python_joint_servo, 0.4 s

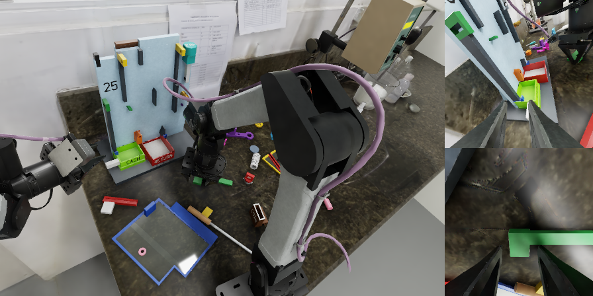R joints 4 104 55 -39 -2 36, 299 -202 16, 3 4 -100, -53 -85 -5, 44. L joints -11 113 36 58 49 38, 384 30 108, 48 -85 -21, -84 -37 -40, 26. Camera -34 6 597, 54 -41 -74, -41 -89 20
right.servo_j([0.071, 1.822, 0.964, -0.676, -0.039, 0.628])
right.gripper.move(0.044)
left.servo_j([-0.186, 1.971, 0.635, 1.007, 0.851, 0.671])
left.gripper.move(0.026)

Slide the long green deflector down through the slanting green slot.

right.servo_j([0.070, 1.806, 0.981, -0.721, -0.041, 0.628])
right.gripper.move(0.000)
